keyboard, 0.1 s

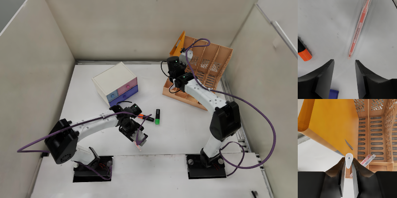R 166 710 650, 24 38 89, 92 22 -34, 10. L -86 888 333, 28 96 -8, -64 13 -75, 41. Camera 969, 1 85 52, 100 -1 0

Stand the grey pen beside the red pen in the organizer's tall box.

R> f3 s1 x10 L> d5 f8 s1 e1
